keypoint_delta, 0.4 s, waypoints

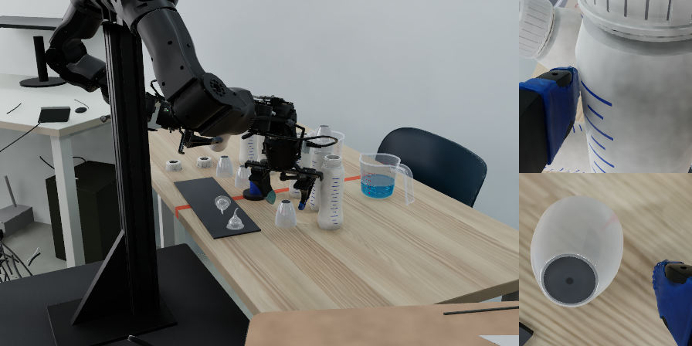R 55 458 1087, 13 97 22, 88 -1 -47, 58. L -93 371 1325, 95 30 10, -19 78 -59, 47. Camera 508, 0 34 94, 100 0 0

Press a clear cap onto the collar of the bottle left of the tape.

R502531505494500501502501497 L500500500503485511496515489
